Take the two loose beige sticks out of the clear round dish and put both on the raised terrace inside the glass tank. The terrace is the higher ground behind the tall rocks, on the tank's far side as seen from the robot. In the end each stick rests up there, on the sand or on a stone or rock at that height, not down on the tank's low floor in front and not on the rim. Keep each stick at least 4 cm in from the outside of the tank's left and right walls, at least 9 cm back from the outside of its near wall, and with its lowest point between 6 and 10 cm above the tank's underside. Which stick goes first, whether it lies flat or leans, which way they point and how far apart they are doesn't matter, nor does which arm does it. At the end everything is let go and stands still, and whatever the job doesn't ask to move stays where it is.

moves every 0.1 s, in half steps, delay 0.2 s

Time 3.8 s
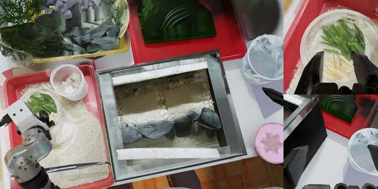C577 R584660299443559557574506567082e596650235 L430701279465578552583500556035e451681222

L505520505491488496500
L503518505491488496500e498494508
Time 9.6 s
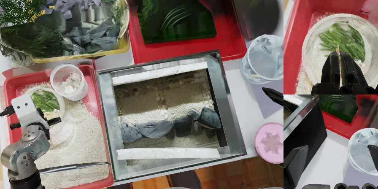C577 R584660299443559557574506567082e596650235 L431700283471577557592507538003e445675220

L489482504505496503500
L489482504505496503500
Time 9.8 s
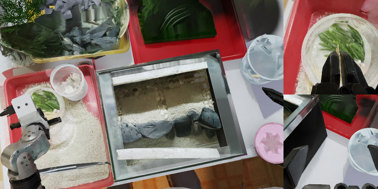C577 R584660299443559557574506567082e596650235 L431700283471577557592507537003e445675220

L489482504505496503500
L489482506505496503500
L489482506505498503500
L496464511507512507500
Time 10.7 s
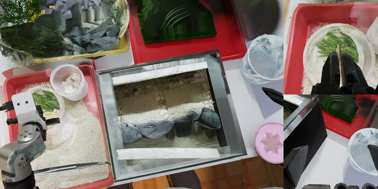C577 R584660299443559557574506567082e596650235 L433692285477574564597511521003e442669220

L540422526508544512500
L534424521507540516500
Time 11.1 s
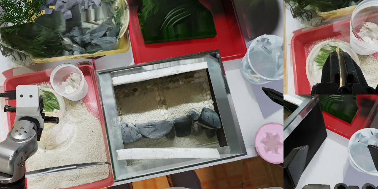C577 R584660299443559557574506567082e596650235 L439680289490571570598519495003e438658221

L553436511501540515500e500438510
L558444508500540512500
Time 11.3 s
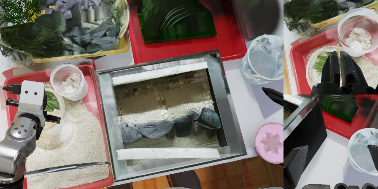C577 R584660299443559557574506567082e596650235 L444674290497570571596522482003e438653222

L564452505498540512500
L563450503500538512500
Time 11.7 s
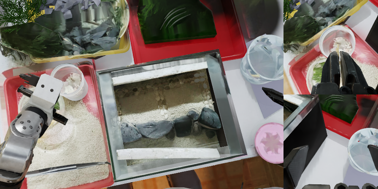C577 R584660299443559557574506567082e596650235 L456665291512572568586527456003e439644226

L551460502502530511500
L538462506504522509500
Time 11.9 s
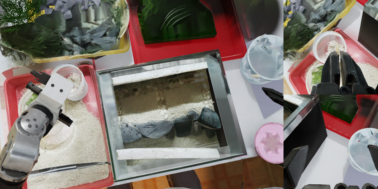C577 R584660299443559557574506567082e596650235 L460664291517574565581528448003e440642228

L540470502502524511500
L551466502502530513500e515462515
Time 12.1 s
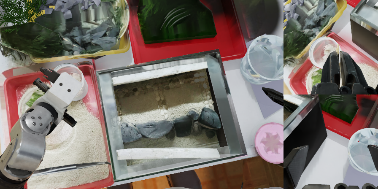C577 R584660299443559557574506567082e596650235 L465661291521575563574530440003e440640230

L567462501501538515500e522456521
L568474497497538516500
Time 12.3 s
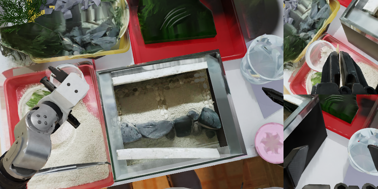C577 R584660299443559557574506567082e596650235 L469660290523577560568531434003e442638231

L566488497494536517500
L562490498494534519500
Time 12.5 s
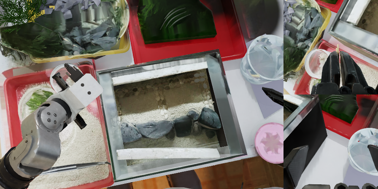C577 R584660299443559557574506567082e596650235 L476658289527579555557532425003e444634233

L558498497494534519500
L555504499494532519500
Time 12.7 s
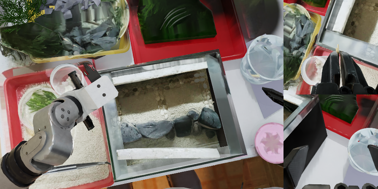C577 R584660299443559557574506567082e596650235 L482658288529583548546532417003e446631236

L553510499492532519500
L555512499492532521500
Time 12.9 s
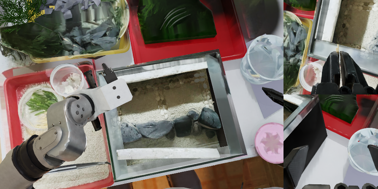C577 R584660299443559557574506567082e596650235 L488660287529587541534530411003e449629240

L551514498494532521500
L549518498495532524500
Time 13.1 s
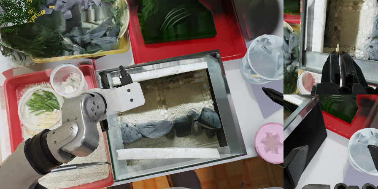C577 R584660299443559557574506567082e596650235 L493662286527590533522527406003e453628243

L547520499497532524500
L549520500499532524500
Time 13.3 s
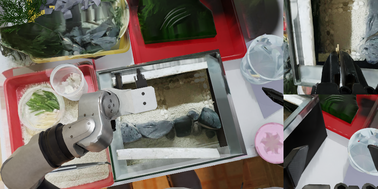C577 R584660299443559557574506567082e596650235 L498666284524594525510523403003e457627246

L547522501499532524500
L545522501501532525500
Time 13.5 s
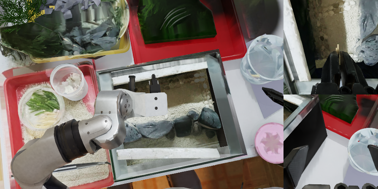C577 R584660299443559557574506567082e596650235 L502669283518596519497520402003e462626249

L542526502501532525500
L538528502503532525500
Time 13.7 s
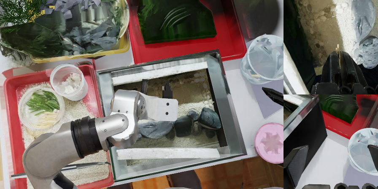C577 R584660299443559557574506567082e596650235 L505672282514598515488517402003e465626251

L533532507503532525500
L527534510503530527500
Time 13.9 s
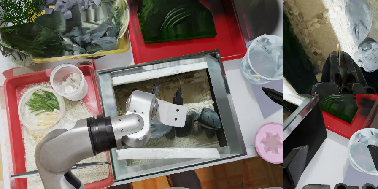C577 R584660299443559557574506567082e596650235 L510677280505599511474512404003e472626253

L515534515503526527500
L506530520505520524500
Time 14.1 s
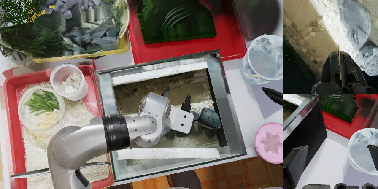C577 R584660299443559557574506567082e596650235 L512681279497600509463507407003e477627255

L501522523506516520500
L502508519506508509500
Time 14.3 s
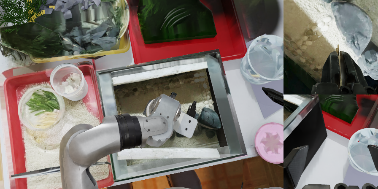C577 R584660299443559557574506567082e596650235 L514686279489599508455502411003e482629256

L500504520505506507500
L498502520505504507500
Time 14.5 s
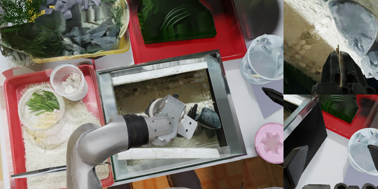C577 R584660299443559557574506567082e596650235 L513689279483598509450499413003e484630256

L498504520506506509500
L498502520507506507500
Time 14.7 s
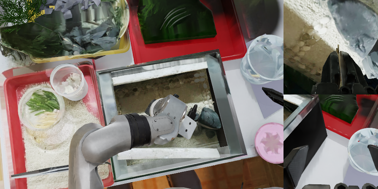C577 R584660299443559557574506567082e596650235 L513690280480598508449497414003e486631256

L498502520505506507500
L498502520505506507500
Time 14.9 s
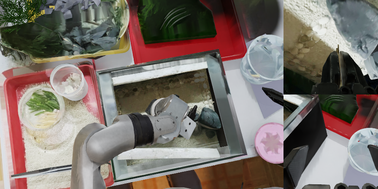C577 R584660299443559557574506567082e596650235 L512691280477597508447495415003e487631257

L498502520505504507500
L500498518505502503500
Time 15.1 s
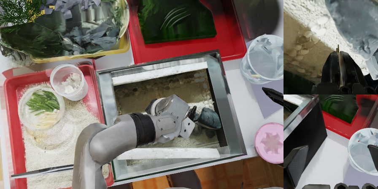C577 R584660299443559557574506567082e596650235 L512693281474596508446493416003e488632257

L503492517506500499500
L501492515507500497500
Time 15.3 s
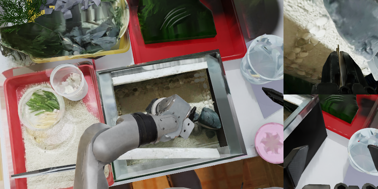C577 R584660299443559557574506567082e596650235 L511694281471595508445490417003e489633257

L501492515509500498500
L501492515509500498500
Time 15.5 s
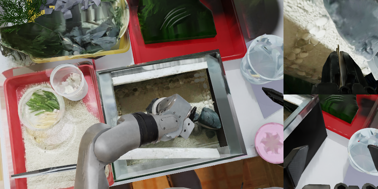C577 R584660299443559557574506567082e596650235 L511694281471595508445490417003e489633257

L501492515507500497500
L501492515507498497500
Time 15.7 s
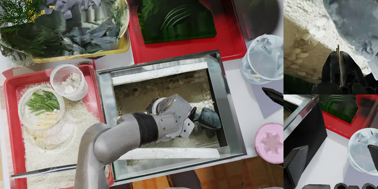C577 R584660299443559557574506567082e596650235 L511694281471595508444490417003e489633257

L501492515507498497500
L501492515507498497500
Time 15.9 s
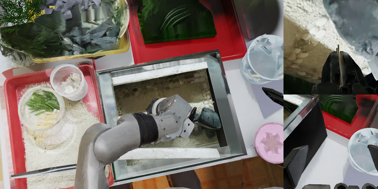C577 R584660299443559557574506567082e596650235 L511694281471595508444490418003e489633257

L501492515507498497500
L501492515507498497500
L501492515507498497500
L501492515507498497500
L501492515507498497516
L502492513507500497516
L503494505502500498510
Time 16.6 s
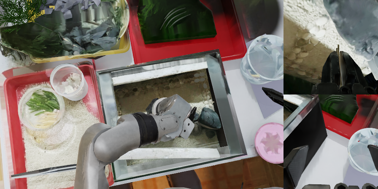C577 R584660299443559557574506567082e596650235 L511694282471595509445491417005e489633257

L504496499
L505498497
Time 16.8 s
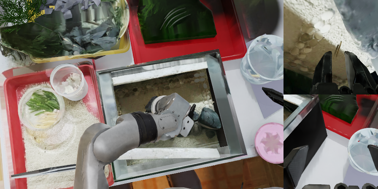C577 R584660299443559557574506567082e596650235 L511693283471595511445493417017e489633257

L505498497
L513482484490496490513
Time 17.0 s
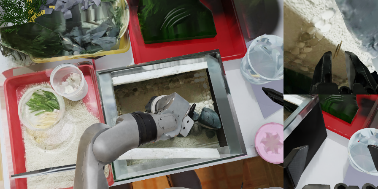C577 R584660299443559557574506567082e596650235 L511693283471595511445494416018e489633257

L522466472484488480513
L528432475485490472507
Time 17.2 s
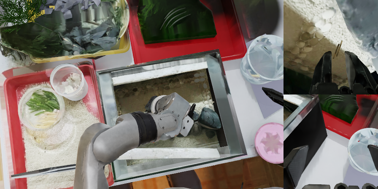C577 R584660299443559557574506567082e596650235 L511693283472595511446494416020e489633257

L528410485492496470500
L511398504501502467500
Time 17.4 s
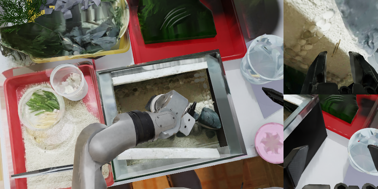C577 R584660299443559557574506567082e596650235 L512691282475597508448494415029e488632257

L498398518507504467500
L482398527514504470500e447452469
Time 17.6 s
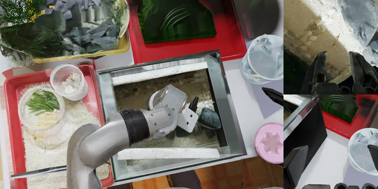C577 R584660299443559557574506567082e596650235 L513681282486599506452498413030e483627255

L478396526518504471500e452454464
L489434514510504482500
